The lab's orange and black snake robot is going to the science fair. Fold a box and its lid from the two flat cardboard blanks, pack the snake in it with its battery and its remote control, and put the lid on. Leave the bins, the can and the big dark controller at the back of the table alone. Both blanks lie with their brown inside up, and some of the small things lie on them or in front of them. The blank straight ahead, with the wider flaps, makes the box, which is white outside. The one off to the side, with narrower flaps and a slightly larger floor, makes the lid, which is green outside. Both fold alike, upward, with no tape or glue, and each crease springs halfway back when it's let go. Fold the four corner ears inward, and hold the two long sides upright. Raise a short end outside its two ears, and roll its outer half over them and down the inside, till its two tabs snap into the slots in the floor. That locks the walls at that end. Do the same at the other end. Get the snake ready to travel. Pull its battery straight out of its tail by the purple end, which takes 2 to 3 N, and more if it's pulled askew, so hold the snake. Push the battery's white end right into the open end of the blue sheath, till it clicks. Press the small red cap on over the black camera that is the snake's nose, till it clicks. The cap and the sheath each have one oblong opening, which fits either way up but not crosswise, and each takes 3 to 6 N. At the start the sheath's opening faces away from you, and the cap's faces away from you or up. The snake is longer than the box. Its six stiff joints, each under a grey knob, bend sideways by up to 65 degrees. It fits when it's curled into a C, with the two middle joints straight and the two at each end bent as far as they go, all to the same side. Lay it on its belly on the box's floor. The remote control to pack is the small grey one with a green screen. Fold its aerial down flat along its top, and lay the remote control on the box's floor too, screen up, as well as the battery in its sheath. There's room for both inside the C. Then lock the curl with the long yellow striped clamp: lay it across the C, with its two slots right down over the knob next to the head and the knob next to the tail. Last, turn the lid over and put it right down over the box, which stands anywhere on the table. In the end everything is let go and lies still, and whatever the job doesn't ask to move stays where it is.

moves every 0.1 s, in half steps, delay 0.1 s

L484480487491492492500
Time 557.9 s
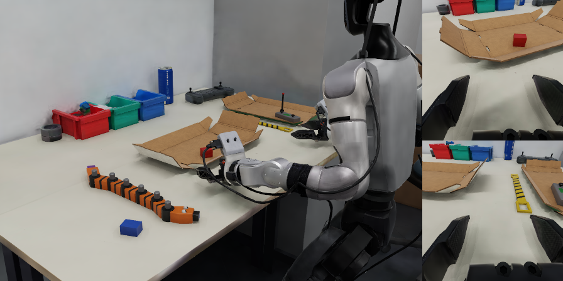C521 R566609574419521554555497583083e633589512 L501611503454528584587499549083e561590438

L467460476482484484500
L453446466476478478500
L454448463477476475500
L449466454475476474500
L444478445477478475500
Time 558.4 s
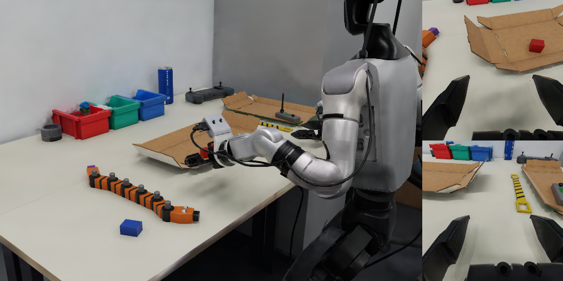C521 R566609574419521554555497583083e633589512 L492602498448545573581498559083e552588437

L458492457483484480500
L456504454486484483495
L447508453486484483495
L440504451486484486500
L439506449487484485492
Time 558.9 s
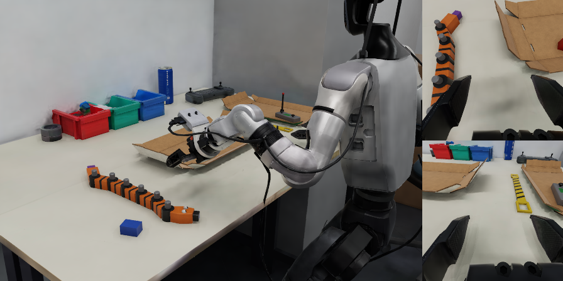C521 R566609574419521554555497583083e633589512 L481600488447561559573497568078e540582439

L438508448487484485492
L439510449486484486500
L456508464489488491500
L464504470492490494492
L464500473493492495492
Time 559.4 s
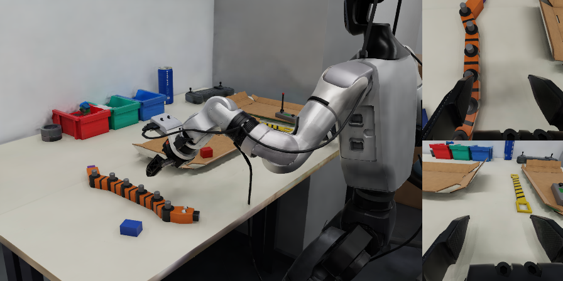C521 R566609574419521554555497583083e633589512 L470603479450572548566497575067e531575440

L463496471495492497495
L468496475495492497500
L472496479496494498500
L476492484496494498500
L477492482496494501500
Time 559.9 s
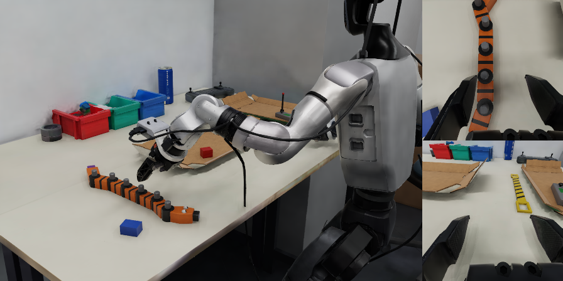C521 R566609574419521554555497583083e633589512 L465604476451576543564497577063e527571441

L479490484496494501500
L477490485
L478488487498496501500
L483490489498496501492
L488488492500496503492
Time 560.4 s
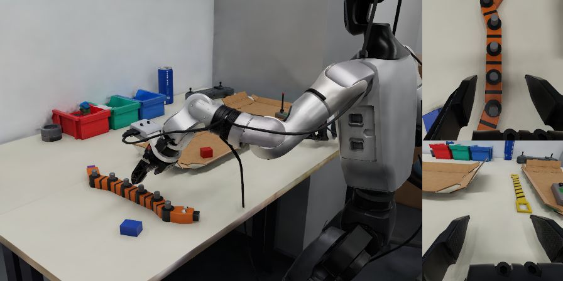C521 R566609574419521554555497583083e633589512 L462604474452578540562498578061e525569442

L489488493500498503495
L491484495
L491486495
L489484496
L492488496
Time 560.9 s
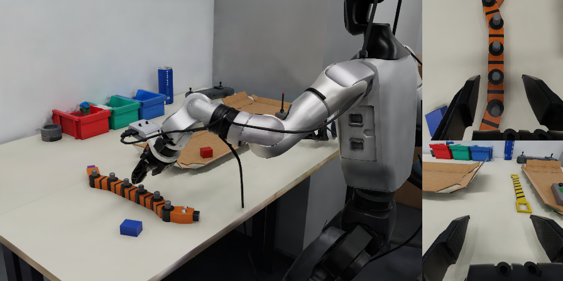C521 R566609574419521554555497583083e633589512 L462604473452578540562498579055e525568443

L495492497
L497496500
hold
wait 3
L490520506
L479542512
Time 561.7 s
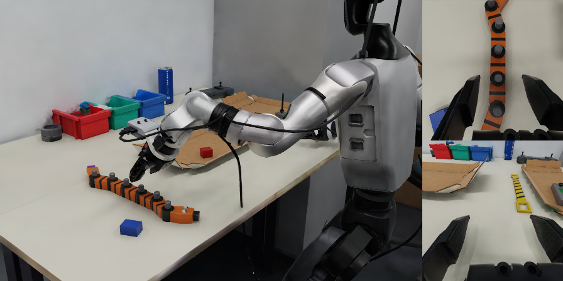C521 R566609574419521554555497583083e633589512 L461603473451577540561498579055e524568443

L474558516
L478566514497504500500
L484558509
L490550506
L497532503
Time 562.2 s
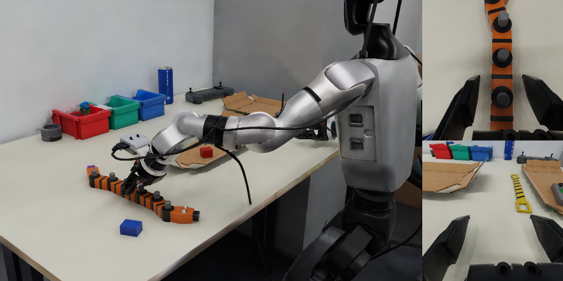C521 R566609574419521554555497583083e633589512 L456613476450577540561499579055e522569450

L500516503
L503506503499502498460
L504504505499502498460
L504504507499502498460
L503504503499502498474
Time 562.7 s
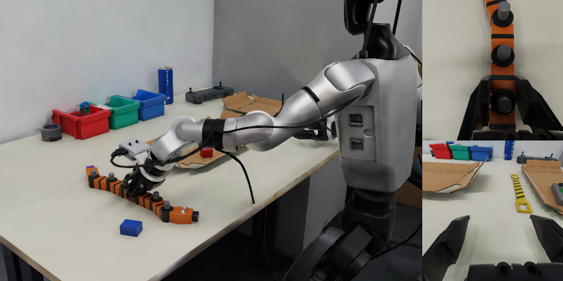C521 R566609574419521554555497583083e633589512 L455616476451577540562499579028e522569452

L503504503500502500473
L503504503500502500473
L503504503
L504504502
L509474498
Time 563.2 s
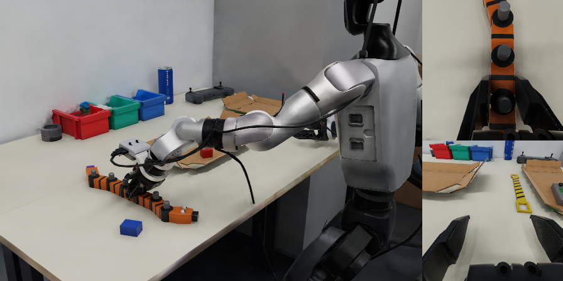C521 R566609574419521554555497583083e633589512 L455616476450577540562499578028e522569451

L513444494
L515420493
L502430499
L513430513505508503490
L531432516504514502490
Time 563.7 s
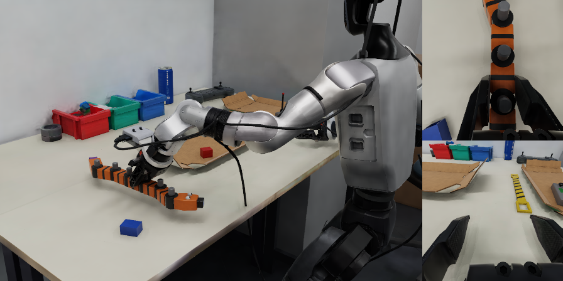C521 R566609574419521554555497583083e634589512 L459608475453579539563499578028e523568446

L523440512504512505490
R504486502499488493500 L533454530507520505490
R508470501500478487500 L546466540507528505490
R510468502500478487500 L544468536504526505490
R508466501500478487500 L544466544505528506490
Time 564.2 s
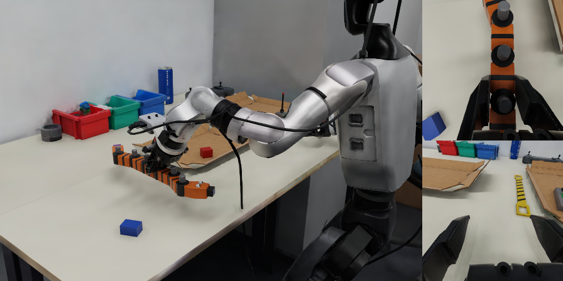C521 R567606574416525547547494588083e636587516 L469602480461580546574498567028e525567441

R513464503498476486500 L547466544505530506490
R513466503498478486500 L546472537504528505490
R511468501497478487500 L548472541505530506490
R511468501498476486500 L553472544505532506490
R510470502500478487500 L548474538504528505490
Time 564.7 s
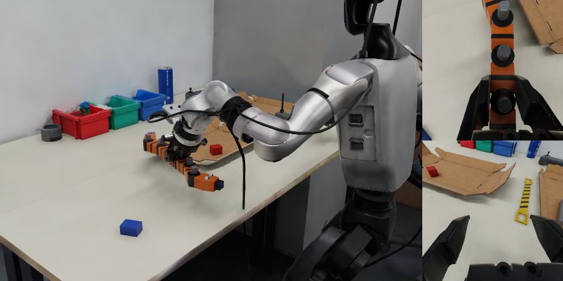C521 R568599573411535530529490595083e642583524 L481599488472579555587498548028e527568439

R508470501500478487500 L548476538503528503490
R509470498501476486500 L552478540503530503490
R507472499501480486500 L546480537504528502490
R506476498500480487494 L548480541505530503490
R506476495500476484494 L550480544505532506490
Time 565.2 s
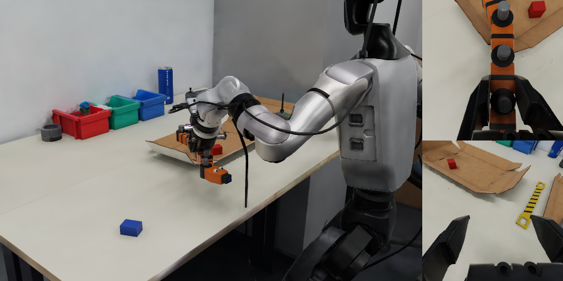C521 R569594571412546512507488599080e645576533 L495598497487579560597496525028e527567438

R506478498503480487500 L546478542505528506490
R507480499501480486494 L547482544504530505490
R506480498500478484494 L553488547505532503490
R506480500500480487500 L546492542504528502490
R506480498500480487493 L549492545504530502490
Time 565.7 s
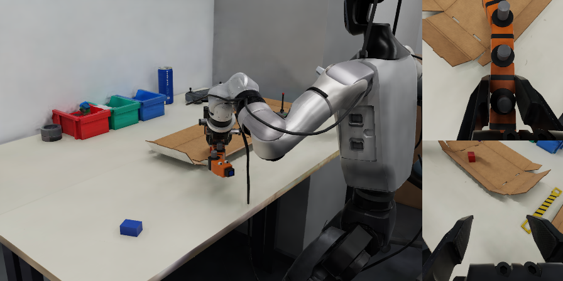C521 R570590568417555495486488598072e645570540 L506597505500579562600497503028e526567440

R506478498501478486493 L550494547505532503490
R504480499503482487500 L546496542505528503490
R504480499500482487493 L546500542505528503490
R505480496500478484494 L545500548504530505490
R503480500501480486500 L540498545505528503490
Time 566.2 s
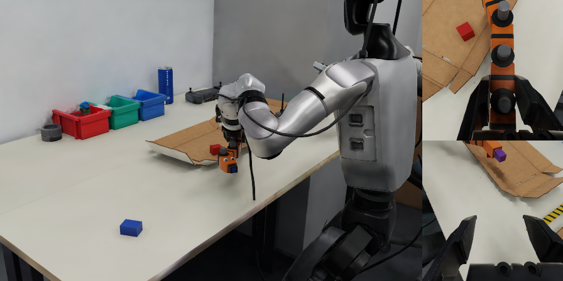C521 R570587564427565479465491593061e643564547 L520599514517578560597496477028e523569447

R504488505500492494493 L543502545504528502490
R502492509500500500493 L545506548503530503490
R499490511 L540502545505526503490
R500490513 L542506543505528503490
R500490513 L545508548505530503490
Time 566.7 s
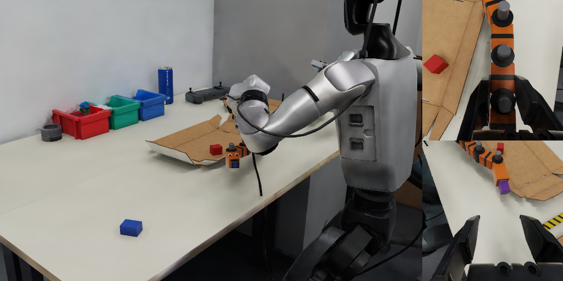C521 R571586563430567474459493591055e642561549 L531601522530578555590496457028e522570455

R500490513 L541502546505528503490
R499492511 L541504546504528502490
R498494507 L544506549503530503490
R498496504 L543502548505528503490
L535510541505524503490
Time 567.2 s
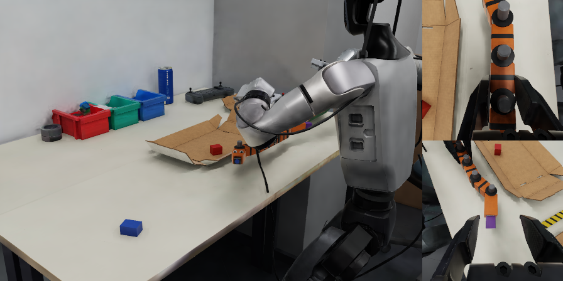C521 R571585565430567475461492592055e642561549 L542604531542578547577496437028e522571465

L529516538504520502490
L521508534506516500490
L506512523507508502490
L497516515507502502490
L499516514507502502490
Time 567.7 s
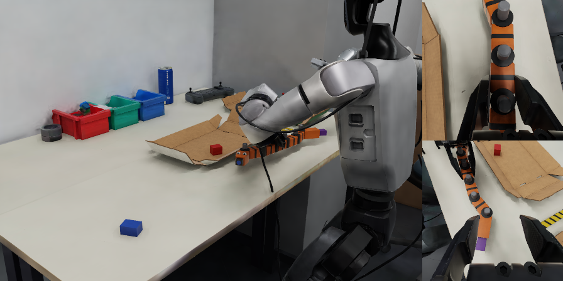C521 R571585565429567476461492592055e642561549 L548611535548578541569496427028e523572472

L499506514
L496502514506500500490
L497504513507498499490
L497506513507498499490
L497504513506500500490
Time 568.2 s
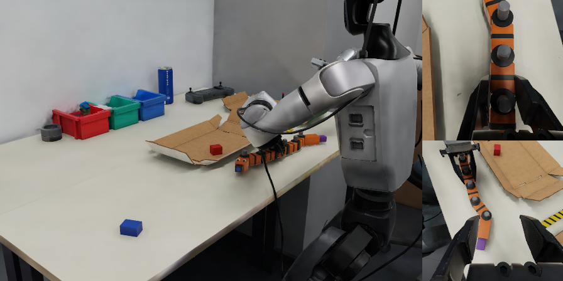C521 R571585565429567476461492592055e642561549 L548615535548578540568496427028e524574471

L497502513
L496506511
L495504507
L494502505
L495502504
